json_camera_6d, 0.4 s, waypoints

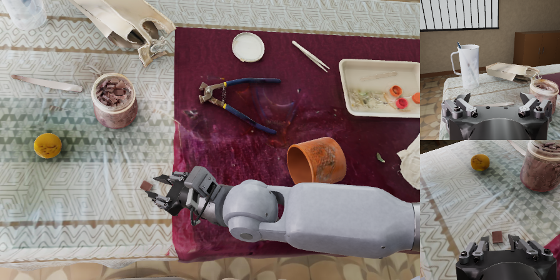R -131 105 869, -69 -7 72, 48 -79 38, 35. L -433 -6 673, 20 -76 61, 96 29 4, 90. Camera 886, 14 -35 -93
{"right": {"position": [-0.131, 0.105, 0.869], "rotation": [-0.543, -0.611, -0.576, 0.484, -0.788, 0.379], "gripper": 0.035}, "left": {"position": [-0.433, -0.006, 0.673], "rotation": [0.206, -0.579, -0.789, 0.958, 0.286, 0.040], "gripper": 0.090}}

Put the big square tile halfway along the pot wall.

{"right": {"position": [-0.143, 0.107, 0.879], "rotation": [-0.535, -0.622, -0.572, 0.499, -0.779, 0.380], "gripper": 0.034}, "left": {"position": [-0.433, -0.006, 0.673], "rotation": [0.206, -0.579, -0.789, 0.958, 0.286, 0.040], "gripper": 0.090}}
